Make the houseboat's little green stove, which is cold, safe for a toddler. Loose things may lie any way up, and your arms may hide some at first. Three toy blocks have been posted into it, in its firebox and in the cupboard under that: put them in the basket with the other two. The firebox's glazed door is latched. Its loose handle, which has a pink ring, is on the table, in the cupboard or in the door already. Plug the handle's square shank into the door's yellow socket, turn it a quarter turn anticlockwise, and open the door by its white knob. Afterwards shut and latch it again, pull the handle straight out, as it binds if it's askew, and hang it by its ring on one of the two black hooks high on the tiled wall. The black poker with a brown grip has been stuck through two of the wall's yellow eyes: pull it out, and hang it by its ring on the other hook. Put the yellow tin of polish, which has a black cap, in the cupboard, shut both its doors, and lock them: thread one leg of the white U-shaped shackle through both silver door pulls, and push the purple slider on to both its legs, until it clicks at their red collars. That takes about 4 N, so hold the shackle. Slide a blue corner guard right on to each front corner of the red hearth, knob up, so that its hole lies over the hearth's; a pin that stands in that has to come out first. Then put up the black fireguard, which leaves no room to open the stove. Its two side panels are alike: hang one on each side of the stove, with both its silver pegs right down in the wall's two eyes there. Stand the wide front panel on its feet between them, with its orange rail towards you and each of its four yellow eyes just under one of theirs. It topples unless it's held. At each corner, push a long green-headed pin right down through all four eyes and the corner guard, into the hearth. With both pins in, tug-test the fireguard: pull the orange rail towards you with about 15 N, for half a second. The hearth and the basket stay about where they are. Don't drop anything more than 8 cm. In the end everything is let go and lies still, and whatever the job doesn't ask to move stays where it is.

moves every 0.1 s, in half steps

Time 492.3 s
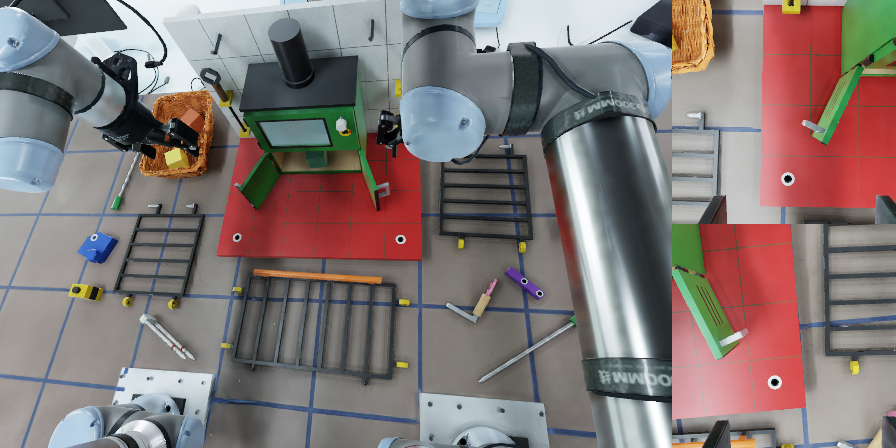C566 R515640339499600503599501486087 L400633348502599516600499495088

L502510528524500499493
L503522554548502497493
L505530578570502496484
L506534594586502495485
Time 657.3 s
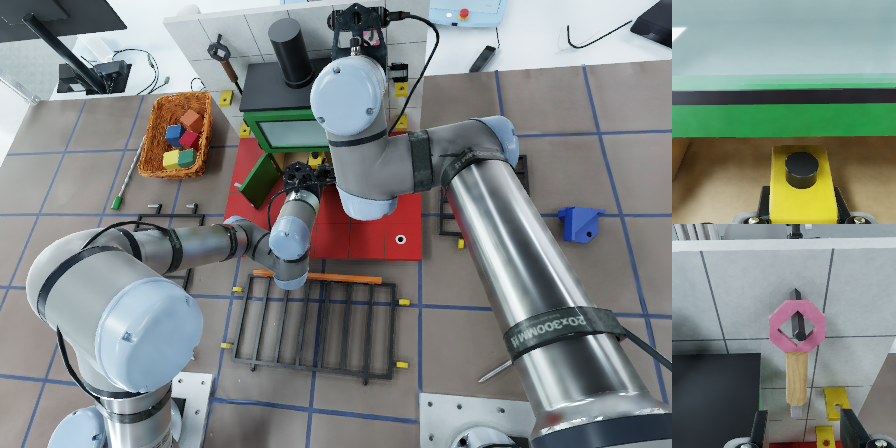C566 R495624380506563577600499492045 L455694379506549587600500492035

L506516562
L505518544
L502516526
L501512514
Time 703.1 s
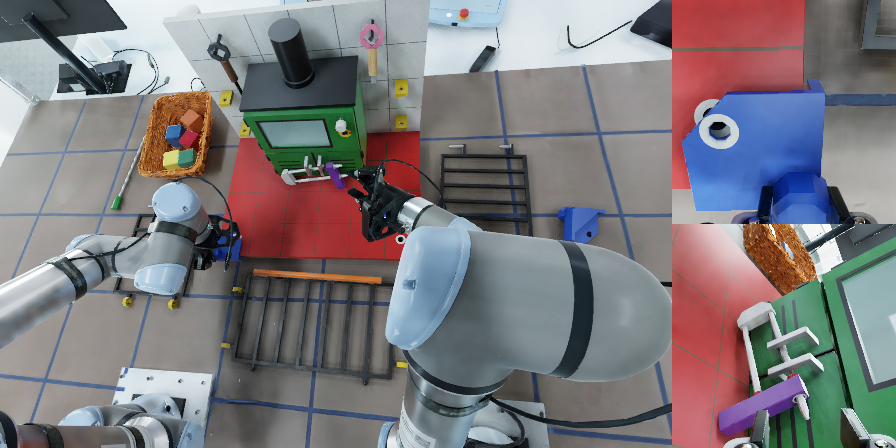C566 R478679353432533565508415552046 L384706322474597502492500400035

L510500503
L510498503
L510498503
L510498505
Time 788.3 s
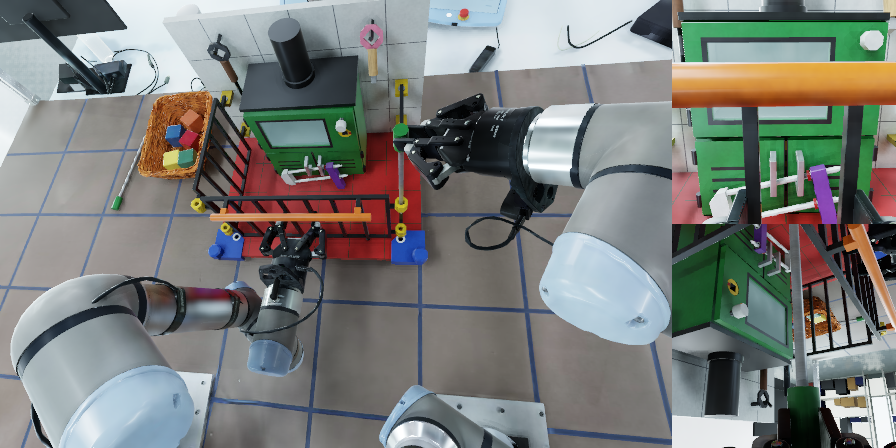C566 R505603325428550549444501417020 L452671332512514598599499488063

R500532500
R500534500
R500534500
R498534500
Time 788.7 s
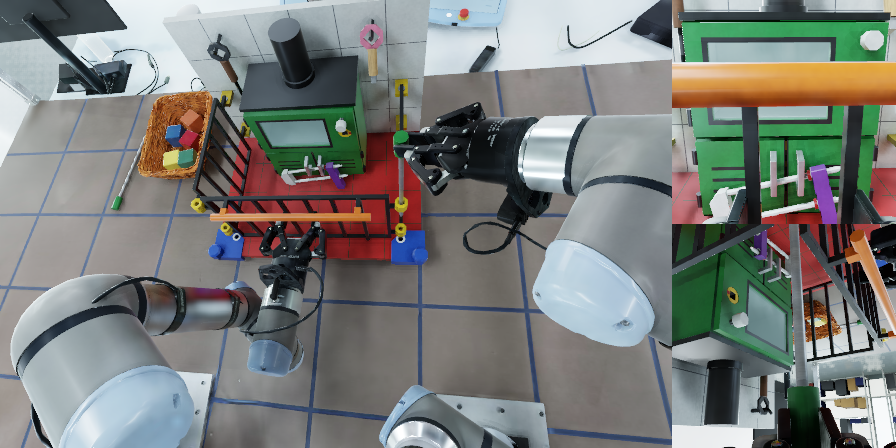C566 R505607325428550549444501417020 L452671332512514598599499489063

R498532500
R498532500
R498532500
R498532500
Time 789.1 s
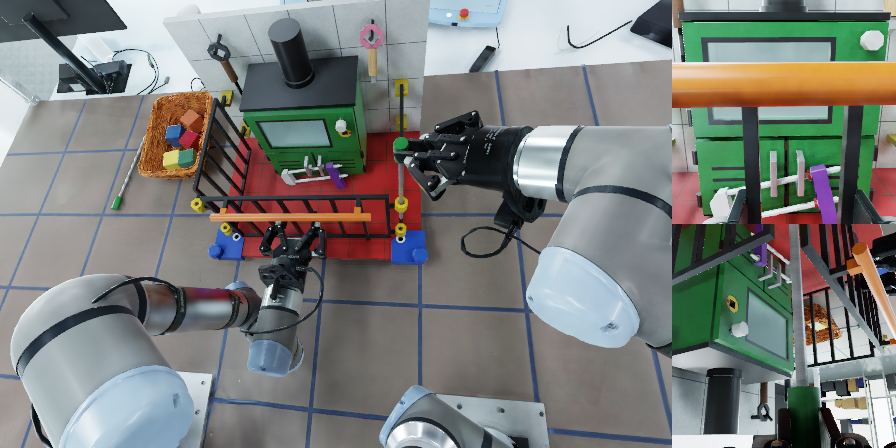C566 R505611325429550549444501417020 L452671332512514598599499489063

R500534500
R500534500
R500534500
R500534500
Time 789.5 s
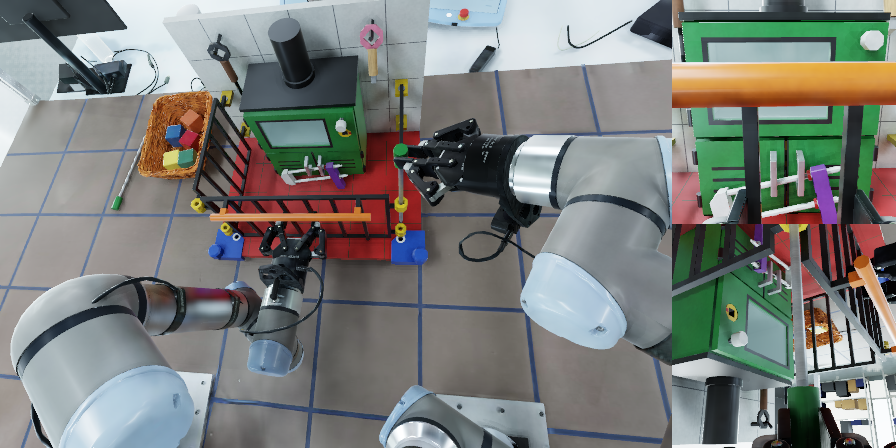C566 R505615325429550549444501417020 L452671332512514598599499489063

R500534500
R500534500
R500534500
R500534500
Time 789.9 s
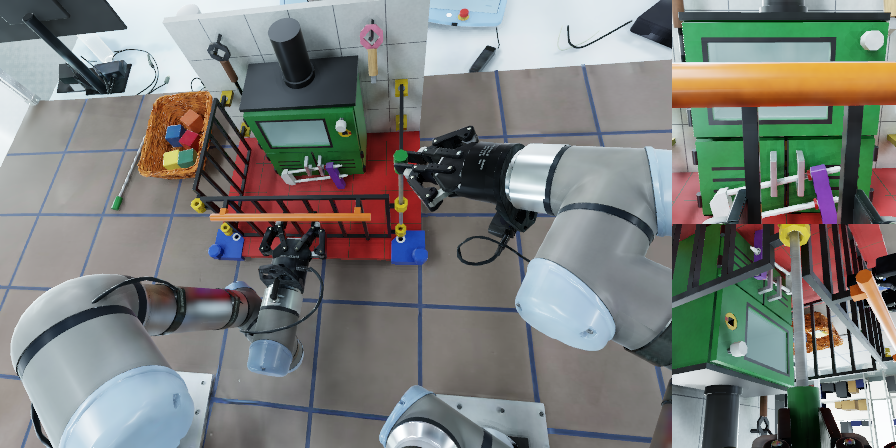C566 R505619325429550549444501417020 L452671332512514598599499489063

R500534500
R500534500
R498534500
R498534502
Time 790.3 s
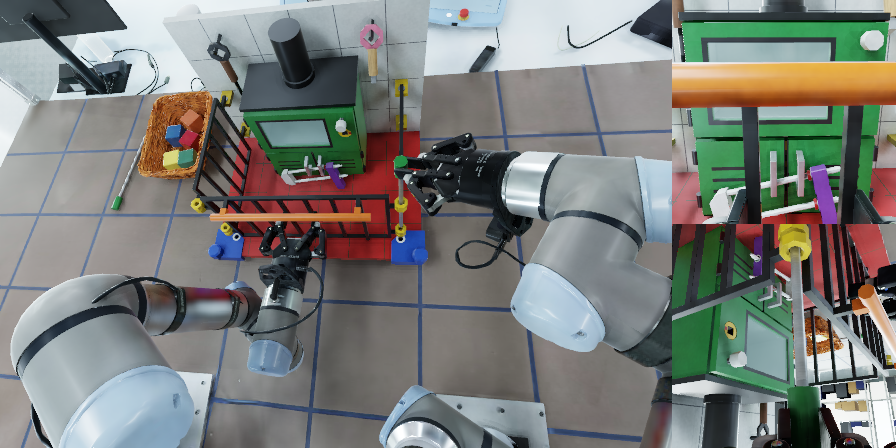C566 R505623325429550549444501417020 L452671332512514598599499488063

R498534502
R498534500
R500534500
R500534500
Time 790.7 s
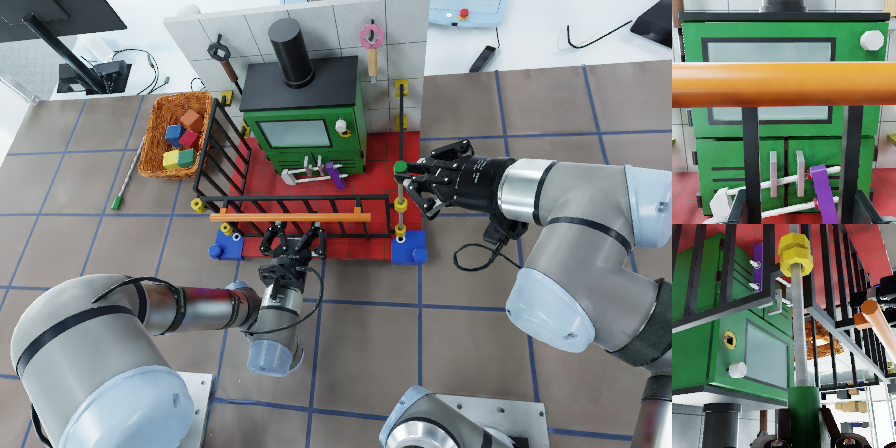C566 R505627325429550549444501417020 L452671332512514598599499488063

R500534500
R500534500
R500534500
R500534500
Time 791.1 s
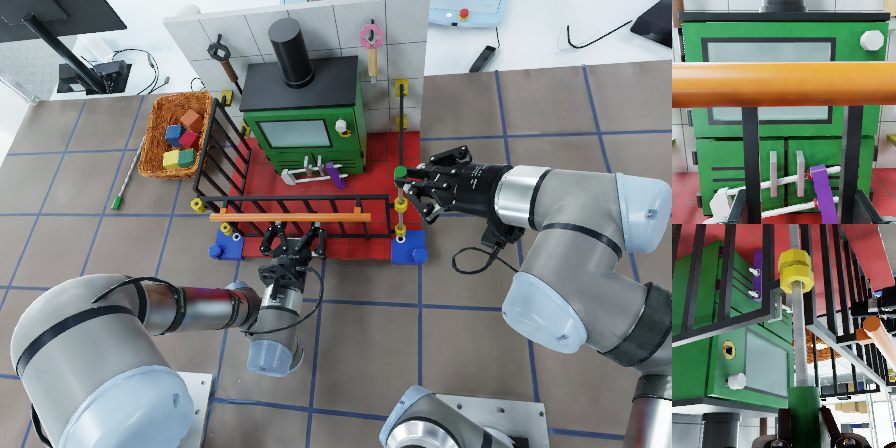C566 R505631325429550549444501417020 L452671332512514598599499488063

R500534500
R500534500
R500534500
R500534502
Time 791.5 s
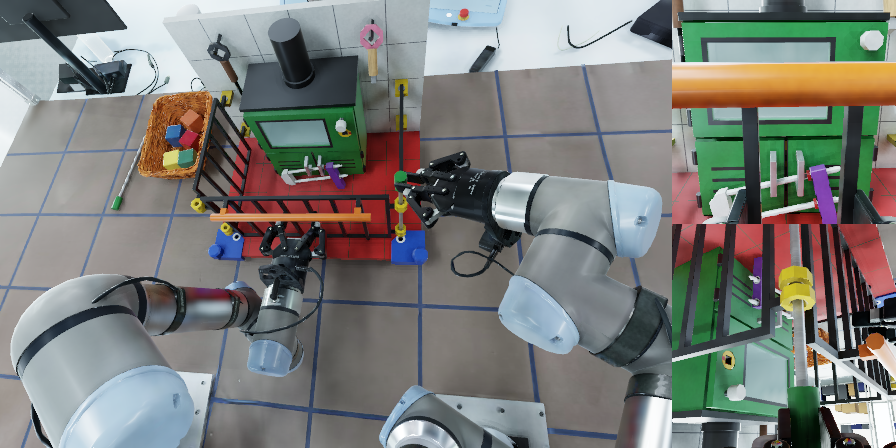C566 R505635325429550549444501417020 L452671332512514598599499488063

R500534502
R500534502
R498534500
R498534500
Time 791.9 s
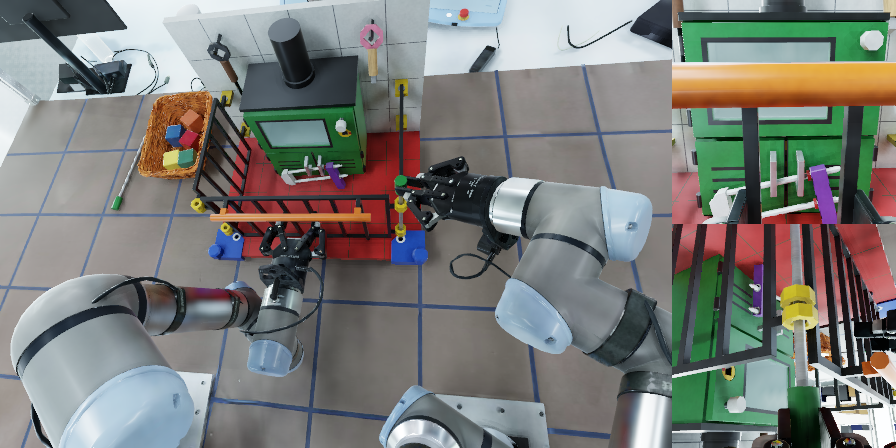C566 R505639325429550549444501417020 L452671332512514598599499488063

R498534500
R498534500
R498534500
R500534500
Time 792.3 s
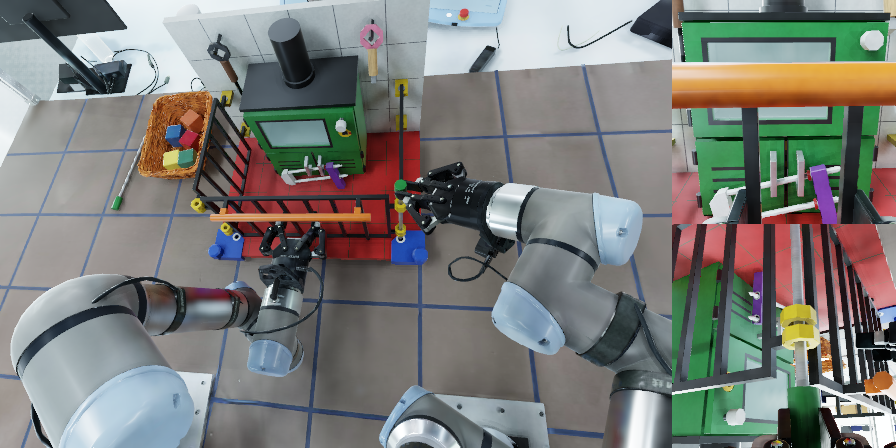C566 R505643325429550549444501417020 L452671332512514598599499488063

R500534500
R500534500
R500534500
R500534500
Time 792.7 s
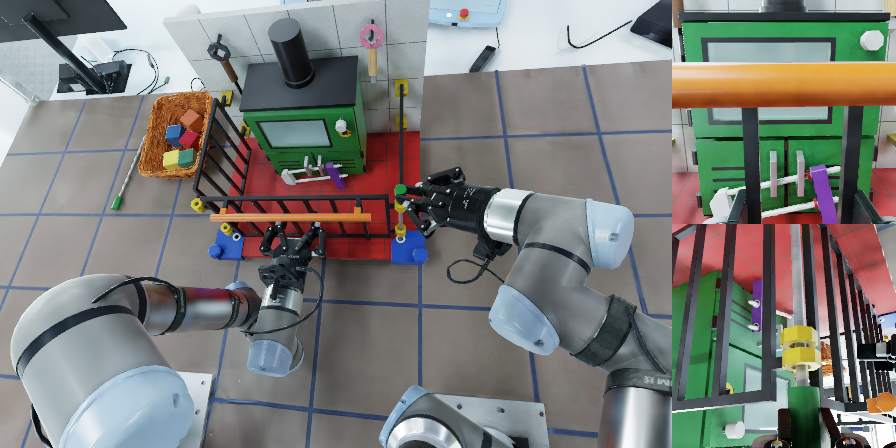C566 R505647325429550549444501417020 L452671332512514598599499488063

R500528500
R498522500
R498518500
R498514500
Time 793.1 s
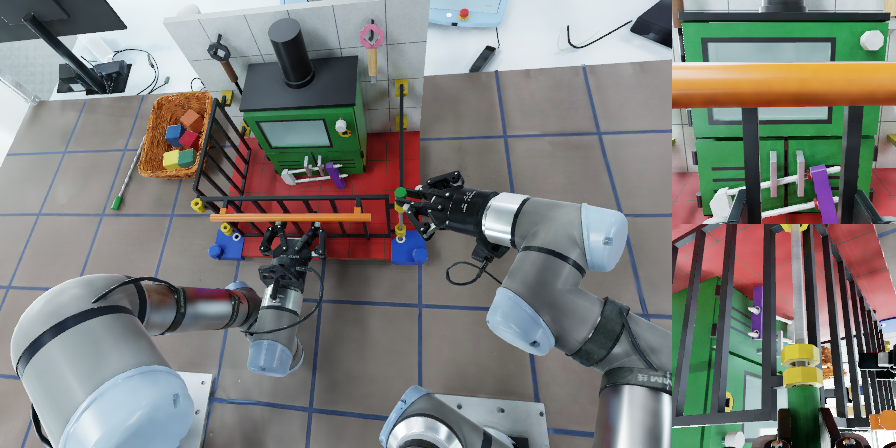C566 R505650325429550549444501417020 L452671332512514598599499488063

R498510500
R500506500
R500500500
hold
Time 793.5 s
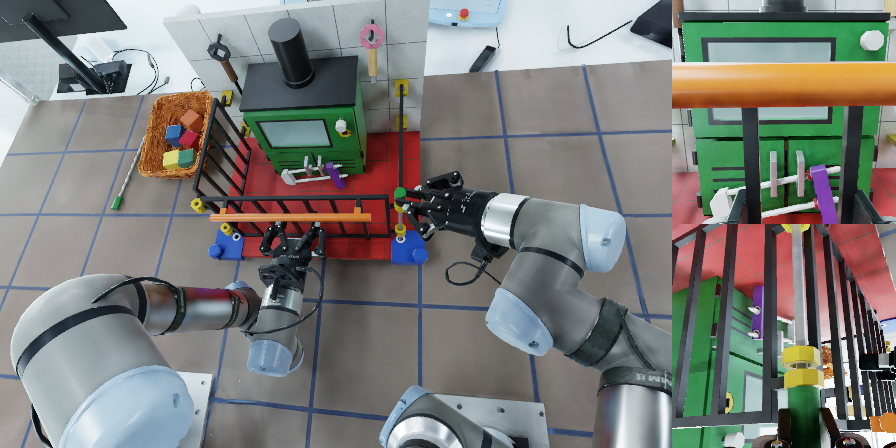C566 R505650325429550549444502417020 L452671332512514598599499489063

R500498498
hold
R500498498500500500516 L500500500500500502522
R500498498500500500516 L500500500500500502522
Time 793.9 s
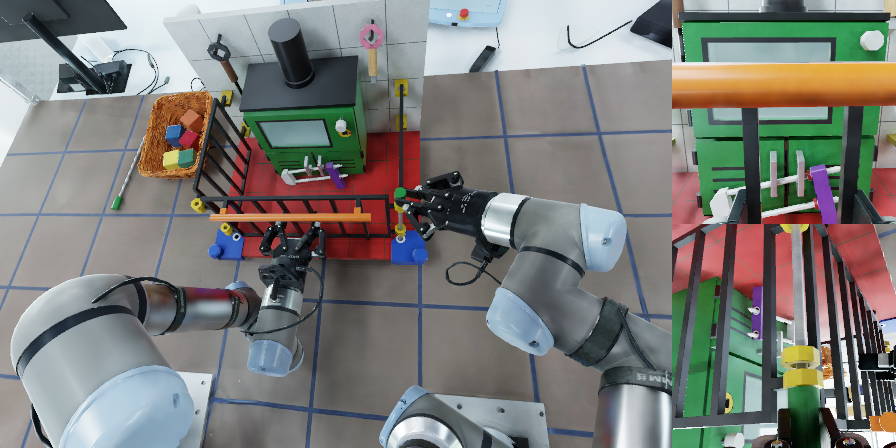C566 R505650325429550549444501417020 L452671332512514598599499488063

R500498498500500500516 L500500500500500502522
R500498500500500500516 L500500500500500500522
R519486487500500500512 L498496472500500500515
R538472474 L495492446
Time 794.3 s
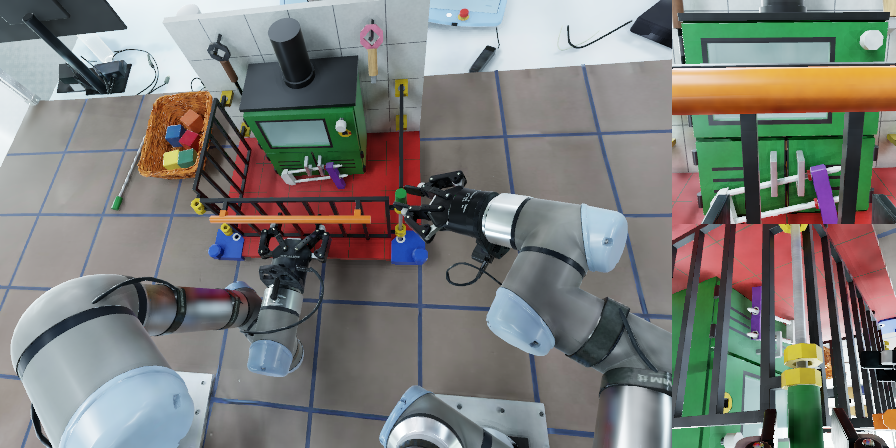C566 R506649325428550549444501417035 L452671331511514598599499489084

R569452454 L490486406
R590436438 L484482375
R577446447 L485484393
R554460461 L489488423
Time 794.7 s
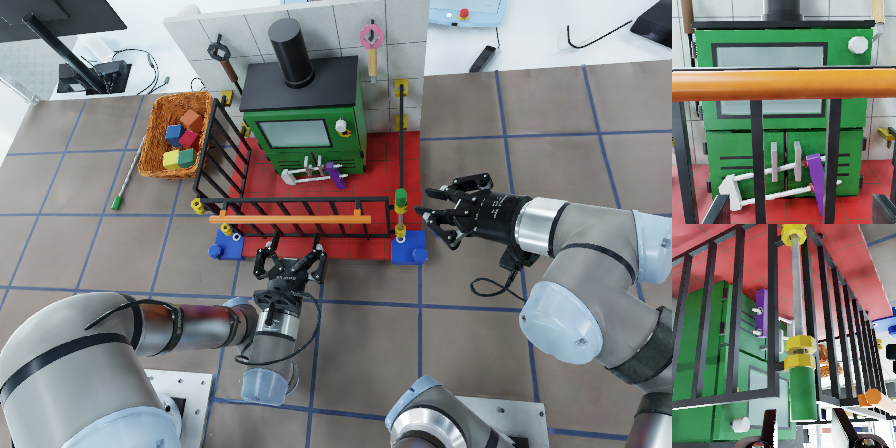C566 R515643319429550549444501417036 L451669319511514598599500488084

R529476476 L493492454
R513486487 L497496476
R508494494 L497498488
R504496498 L498498494
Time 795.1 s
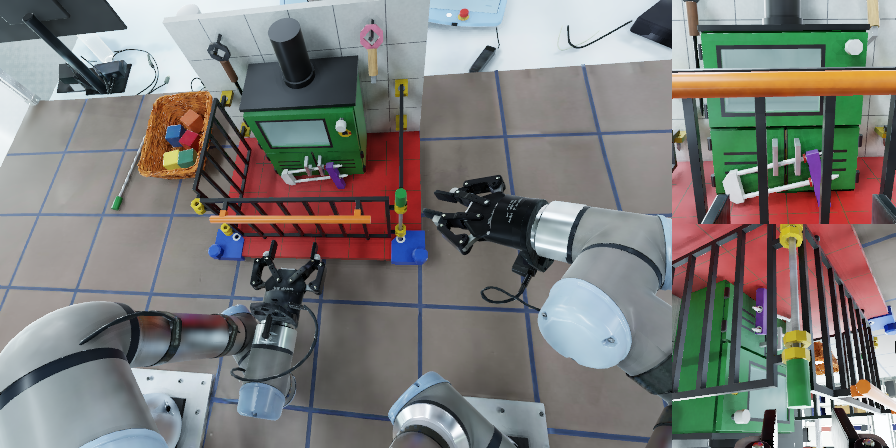C566 R517641317428550549444501417036 L450668315511514598599499488084

hold
hold
hold
hold
hold
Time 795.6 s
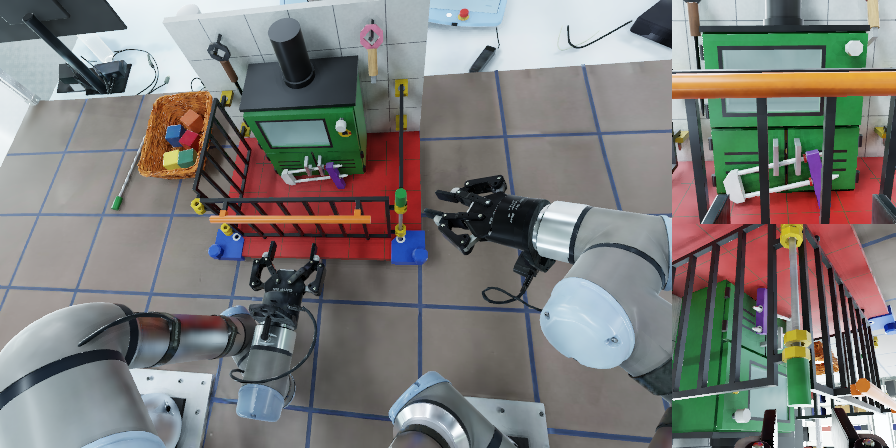C566 R518641317429550549444501417036 L450668314512514598599499488084

L465498512495498510500
L427496521489496523500
L376494534480492537489
L336492542473490546489
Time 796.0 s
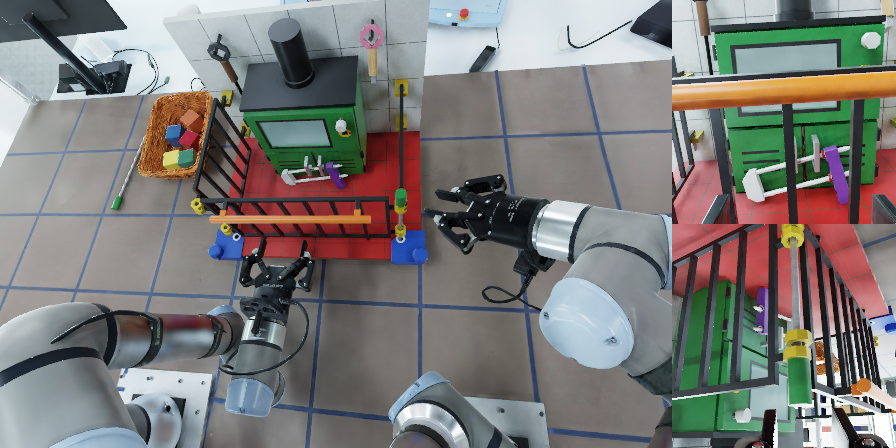C566 R518641317429550549444502417036 L442667317509519598599507490084

L309494550465488550483
L293496551459488551483
L285502552455490549487
L281506550453490545488
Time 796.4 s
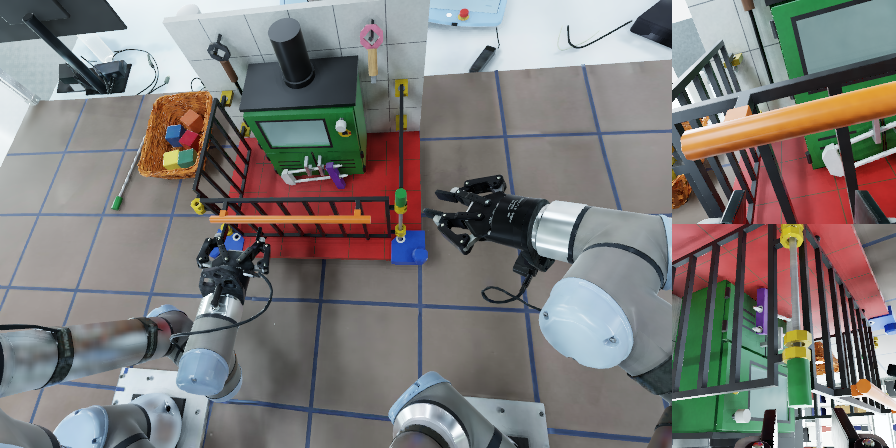C566 R518641317429550549444501417036 L418666324498535594596526492067

L281512550450492537487
L281516550448492531487
L281520548447492525487
L281522548447494519487
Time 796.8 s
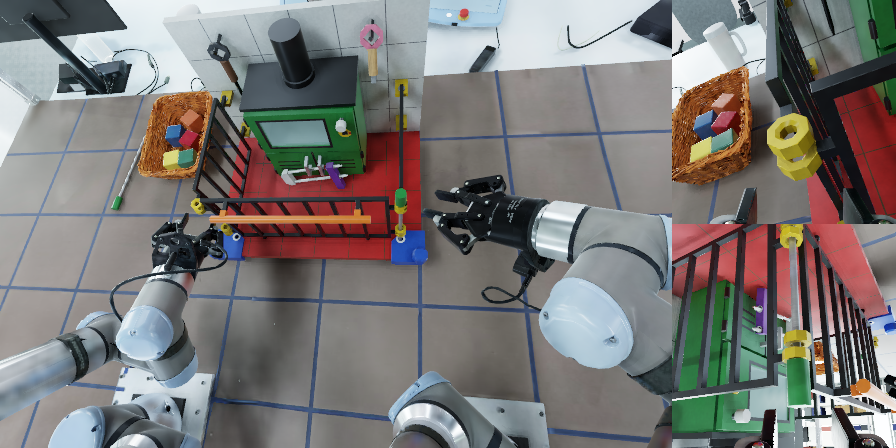C566 R518641317428550549444501417036 L392668331488553584592538489055

L281524548449494513486
L281526548448494507487
L283528550452494499488
L283530552453494493489
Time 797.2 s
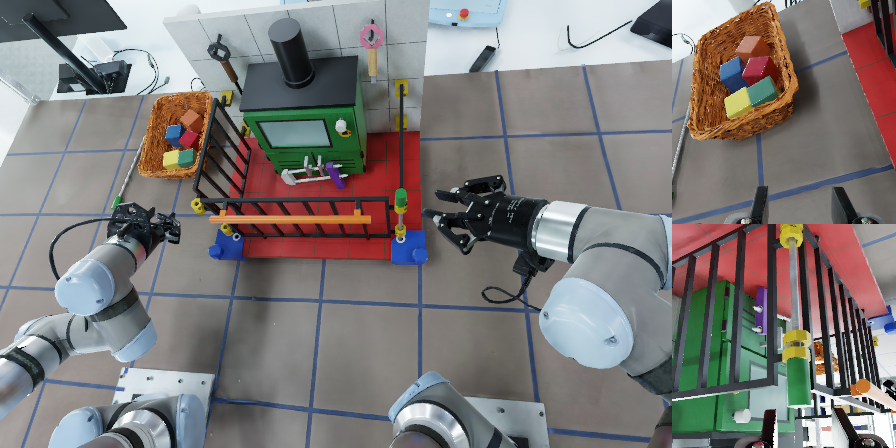C566 R518641317428550549444501417036 L365671337484569570590539483041

L283534552457494487495
L283538552459494483500
L285542552465494478500
L285546552468494474500
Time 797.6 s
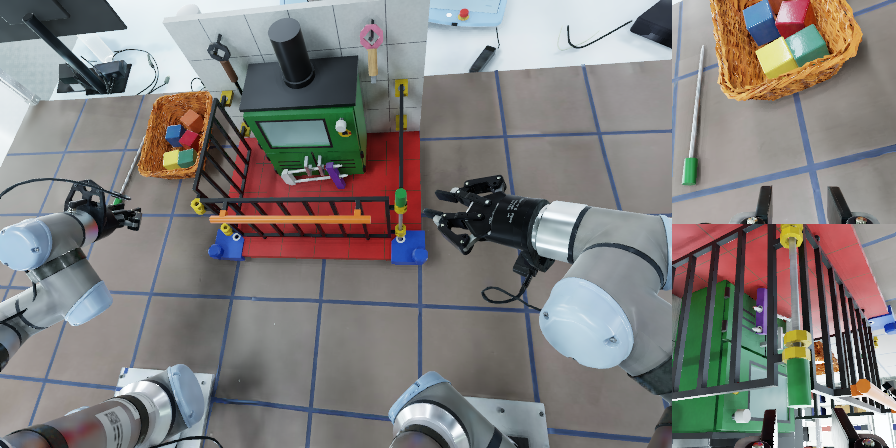C566 R518641317428550549444501417036 L340676344487581557593530479036

L287552551474492470500
L287554553478492467500
L289560553484490465500
L289562553490488463500
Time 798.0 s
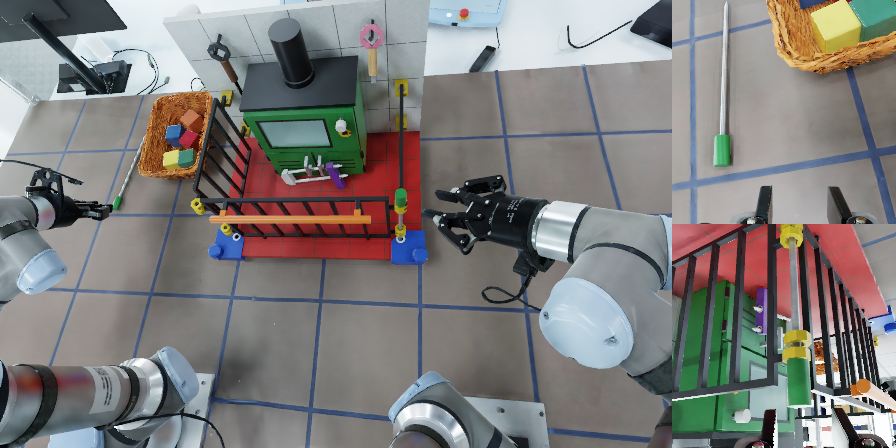C566 R518641317428550549444501417036 L314682350496588548597516480036

L307562550494488464500
L322558545498488468500
L372544532500492476500
L415530521501494484500
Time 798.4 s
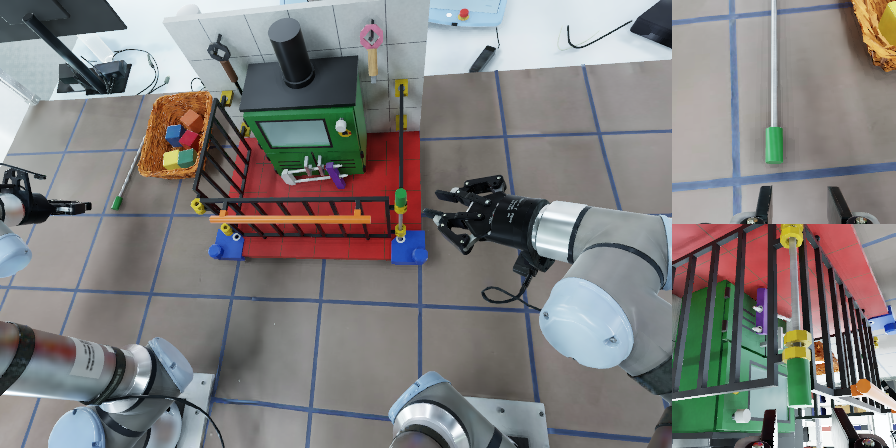C566 R518641317428550549444501417036 L293688356505588547599502485036

L453518511501498492500
L476510505
L488506503
L494504502
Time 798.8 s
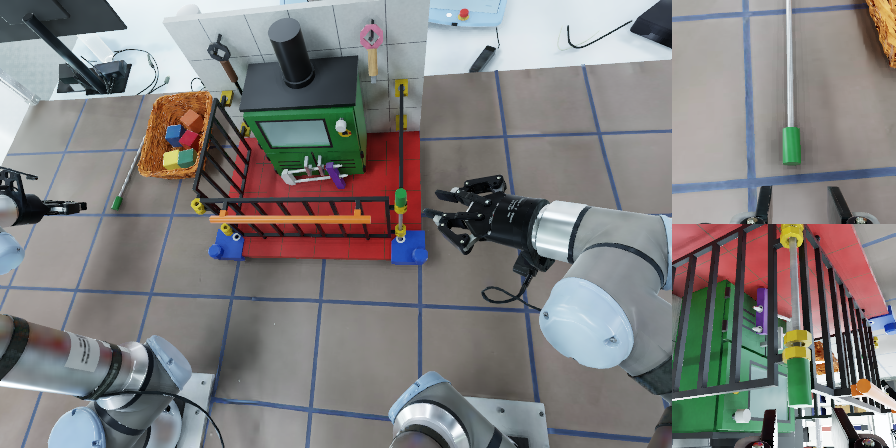C566 R518641317428550549444501417036 L289690357507588547599500485036

L498502502
hold
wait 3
L503530516
L506560532
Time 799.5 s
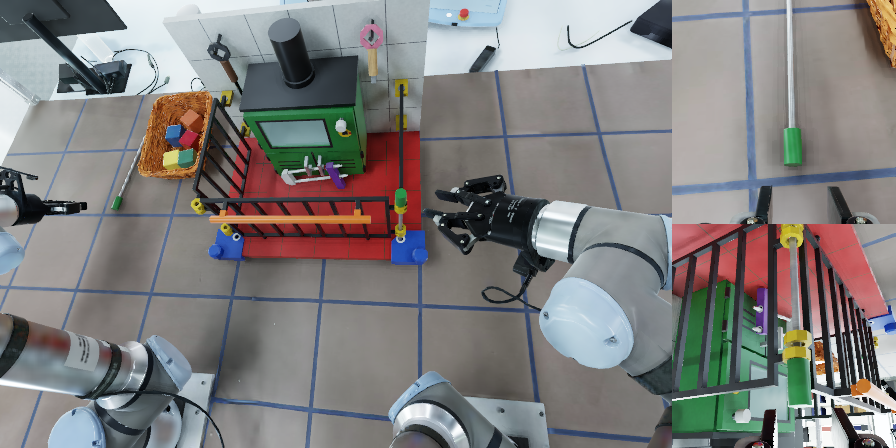C566 R518641317429550549444501417036 L289691358507588547599500485036

L507598552
L508624566
L508630570
L510628567
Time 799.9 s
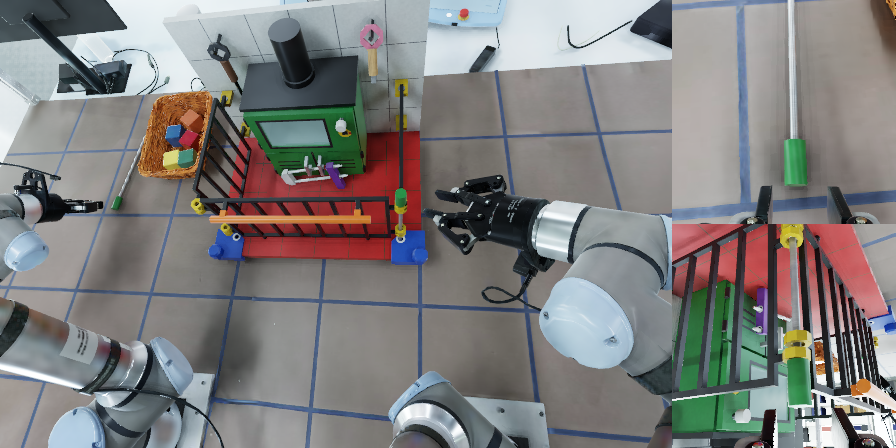C566 R518641317429550549444501417036 L290704365507588547599500485036

L510610560
L507594550
L506568536
L503546524
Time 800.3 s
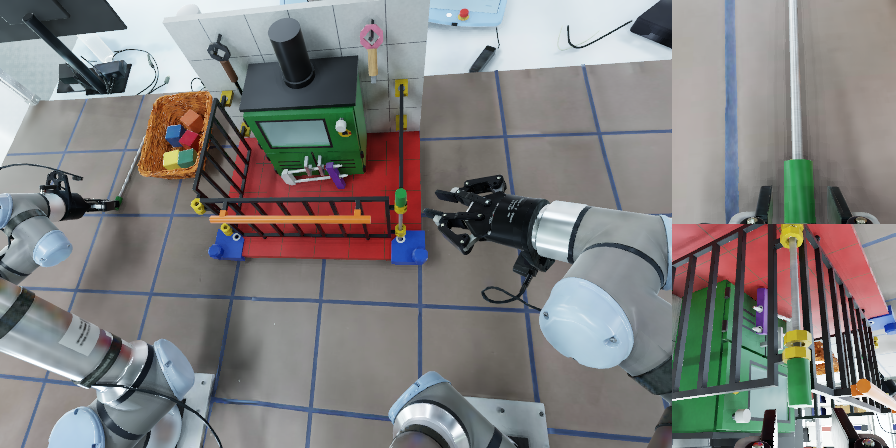C566 R518641317429550549444501417036 L291716371507588547599500485036

L501528514
L500514508
L500508504500500500464
L500504502500500500464
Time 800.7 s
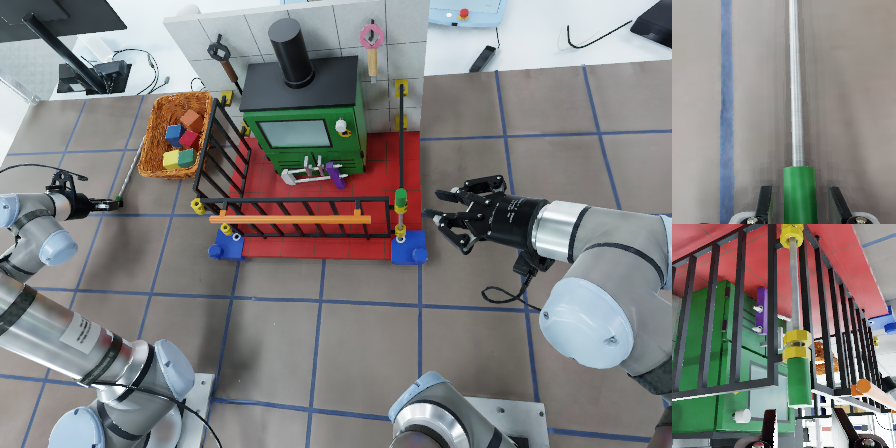C566 R518641317429550549444501417036 L291718372507588547599500485036

L500502500500500500464
L500502500
L500500500500500500480
L500500500500500500481
L500500500500500500481
hold
L500472500
L500442500
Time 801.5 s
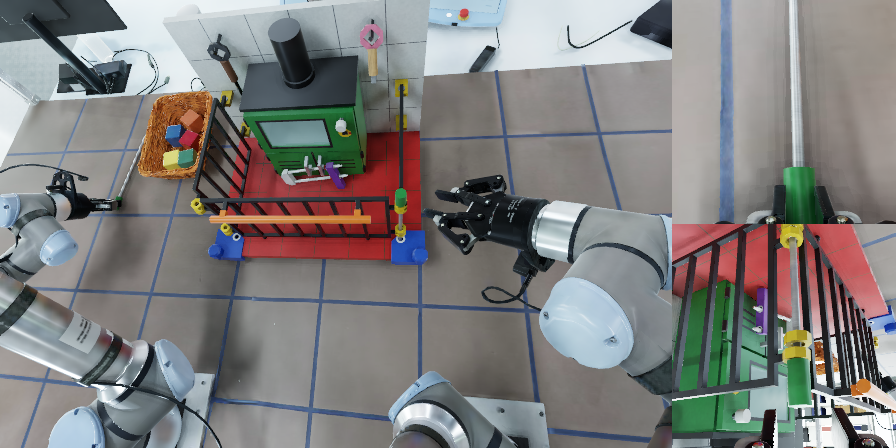C566 R518641317429550549444501417036 L291718372508588547599500485020

L504404498496492494490
L508374496491486489490
L529344488480470473490
L549320479471454460490
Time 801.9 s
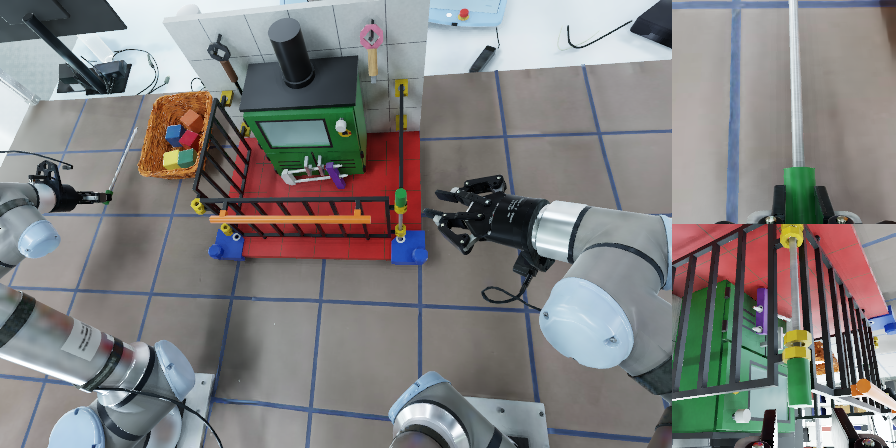C566 R518641317429550549444501417036 L292705372510589544599494491020

L572306471463444448490
L590298462458436442490
L608298457456434441490
L619300452456434443490
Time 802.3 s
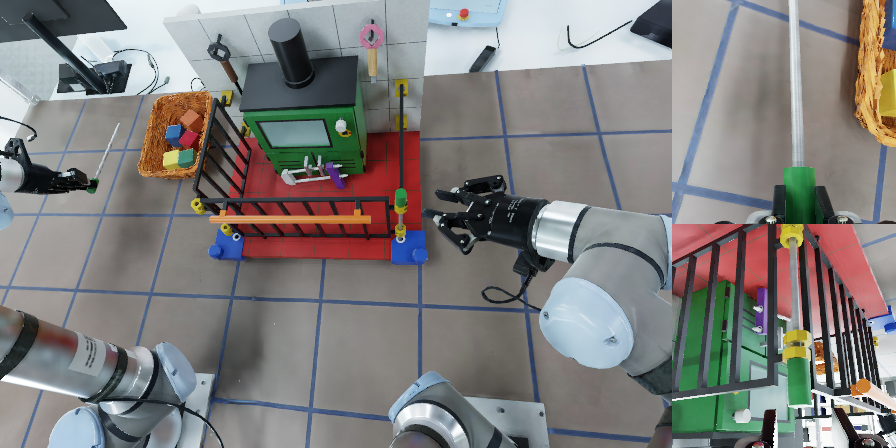C566 R518641317429550549444501417036 L302682368521592533594472519020

L629306448458436442490
L637310445458436444490
L643316443458438444490
L649320443458438444490
